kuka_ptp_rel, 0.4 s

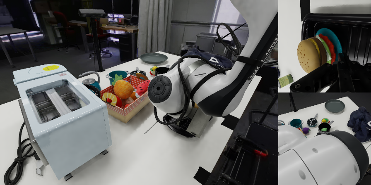R joints -7 21 19 -141 -66 122 70, 409 -51 28, -2 -71 -70, 2 70 -72, 4. Camera 246 444 444, 58 -62 -53, -73 -68 0

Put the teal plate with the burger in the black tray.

PTP_REL {A1 0.01, A2 -0.18, A3 -0.09, A4 -0.19, A5 -0.38, A6 0.30, A7 0.02}
GRIP(17.0)
